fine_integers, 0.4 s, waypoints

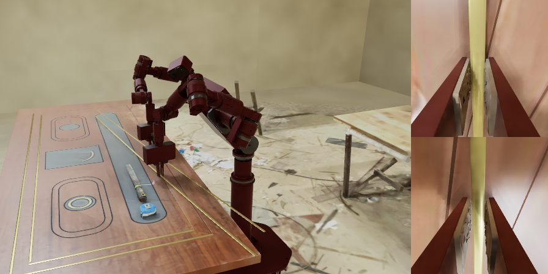R 508 -66 12, 0 0 -100, 98 20 0, 9. L 547 245 12, 0 -1 -100, -98 -19 0, 9. Base. Head 46 46. Camera 948 1879 801, -34 -88 -34, -93 36 0
50799,-6603,1211,-19868,-24322,-29,906,54716,24528,1238,24185,-20032,106,893,0,0,0,7990,7985

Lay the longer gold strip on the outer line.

50805,-6631,1184,-19868,-24322,-29,736,54698,24537,1214,24184,-20023,90,0,0,0,4,7985,7989
